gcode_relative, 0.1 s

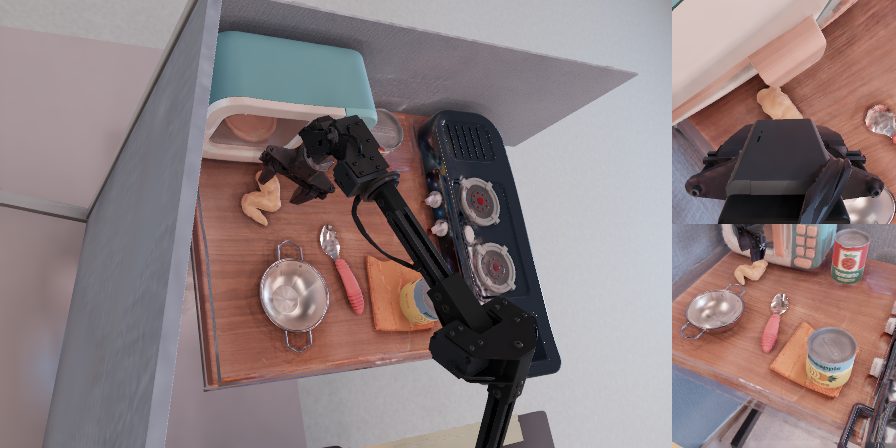R 429 151 62, 2 0 -100, -51 -86 -1, 44. Camera 136 502 742, 29 -51 -81, -14 -86 49

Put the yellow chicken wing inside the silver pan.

G91 G1 X-0.8 Y-1.2 Z-6.0 A0.0 B0.0 C0.0 S44.2
